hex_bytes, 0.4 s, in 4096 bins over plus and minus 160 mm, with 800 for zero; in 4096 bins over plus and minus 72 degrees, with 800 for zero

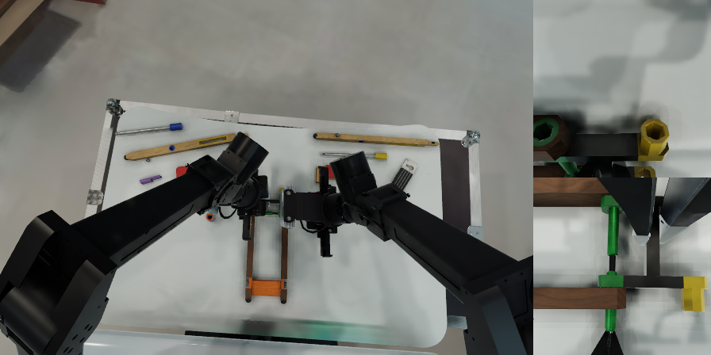R 72 744 89, -54 84 1, 2 0 100, 0. L -2 741 117, 38 92 -2, 4 1 100, 8. Camera 759, 0 98 22, 100 0 0

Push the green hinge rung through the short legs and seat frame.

8727FE83F7FA80C802FFF8058028027FD8037FDFFF
